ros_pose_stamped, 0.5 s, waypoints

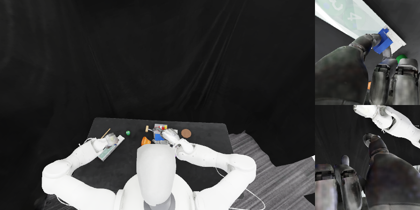R 426 18 271, 21 88 -43, -87 -3 -49, 48, tips -38 -65 203, -37 -123 202, -19 -75 100, -1 -79 94, 18 -86 82. L 487 342 48, 34 18 -92, 77 -61 16, 11, tips -40 85 193, -40 105 194, -27 76 99, -7 78 93, 13 87 85. Camera -89 -5 1209, 64 0 -77, 1 -100 0
right_pose: {position: {x: 0.4263, y: 0.0177, z: 0.2712}, orientation: {x: -0.688, y: 0.491, z: 0.198, w: 0.495}}
right_gripper: {position: 0.0476}
right_thumb: {thumb_x: -0.0385, thumb_y: -0.0654, thumb_z: 0.2034}
right_index: {index_x: -0.0369, index_y: -0.1231, index_z: 0.2021}
right_middle: {middle_x: -0.0192, middle_y: -0.0755, middle_z: 0.0997}
right_ring: {ring_x: -0.0005, ring_y: -0.0787, ring_z: 0.0936}
right_little: {little_x: 0.0177, little_y: -0.0858, little_z: 0.0816}
left_pose: {position: {x: 0.4869, y: 0.3422, z: 0.0479}, orientation: {x: -0.877, y: -0.439, z: -0.196, w: 0.006}}
left_gripper: {position: 0.0109}
left_thumb: {thumb_x: -0.0398, thumb_y: 0.0849, thumb_z: 0.1935}
left_index: {index_x: -0.0401, index_y: 0.1051, index_z: 0.1938}
left_middle: {middle_x: -0.0270, middle_y: 0.0756, middle_z: 0.0994}
left_ring: {ring_x: -0.0073, ring_y: 0.0782, ring_z: 0.0931}
left_little: {little_x: 0.0130, little_y: 0.0872, little_z: 0.0852}

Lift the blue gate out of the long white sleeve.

right_pose: {position: {x: 0.4264, y: 0.0177, z: 0.2713}, orientation: {x: -0.688, y: 0.492, z: 0.198, w: 0.495}}
right_gripper: {position: 0.0504}
right_thumb: {thumb_x: -0.0382, thumb_y: -0.0660, thumb_z: 0.2032}
right_index: {index_x: -0.0366, index_y: -0.1223, index_z: 0.2019}
left_pose: {position: {x: 0.4889, y: 0.3423, z: 0.0501}, orientation: {x: -0.876, y: -0.440, z: -0.198, w: 0.005}}
left_gripper: {position: 0.0000}
